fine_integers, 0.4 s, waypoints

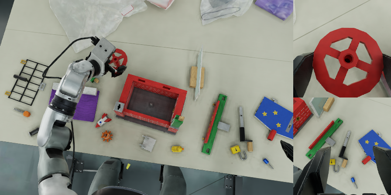R 247 -346 238, 63 35 -70, 48 -88 -1, 51. L 435 137 69, 60 -41 -69, -52 -85 5, 76. Camera 141 -16 837, 24 4 -97, 17 -98 0
24698,-34588,23824,-26406,-6645,-11159,5091,43508,13733,6873,25757,-7026,10907,7572

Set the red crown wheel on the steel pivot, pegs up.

30844,-28286,17515,-22763,-9514,-12535,3393,44870,12058,10579,21709,-4888,12270,3473
